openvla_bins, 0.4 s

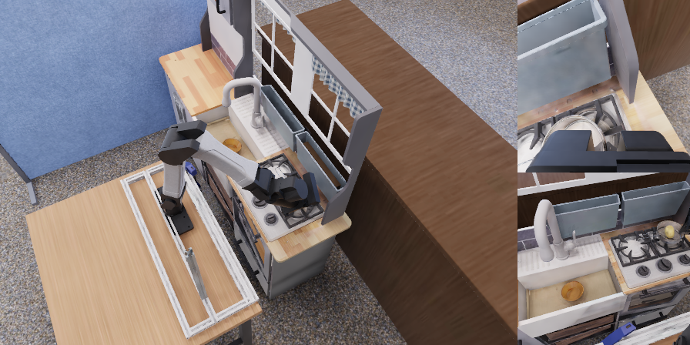R 125 112 1327, 64 18 75, 17 92 -36, 5. Camera 1209, 0 -56 -83

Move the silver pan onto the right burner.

128 132 133 130 127 131 0
